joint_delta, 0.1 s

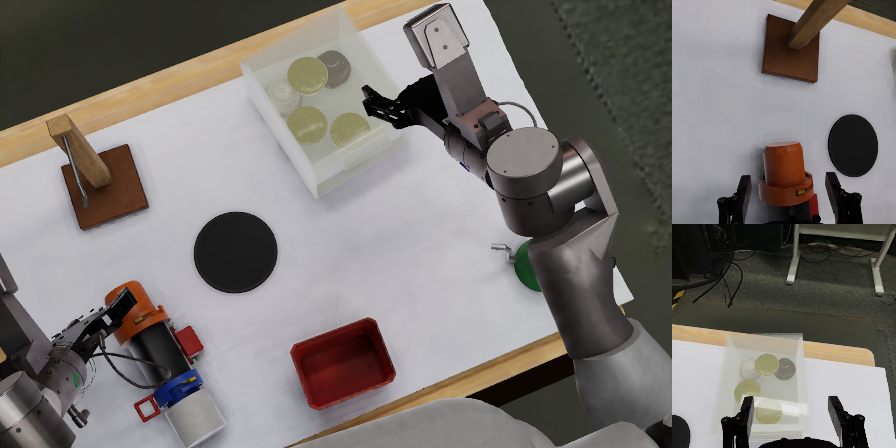R joints -8 13 1 -124 7 62 7, 464 -223 249, 78 14 -61, 16 -99 -2, 70. L joints 15 22 5 -116 -72 58 38, 375 198 115, 50 -28 -82, 8 -93 36, 70. Camera 97 9 1214, 24 -10 -97, -39 -92 0

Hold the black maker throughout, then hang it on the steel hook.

L503498501513488500505500
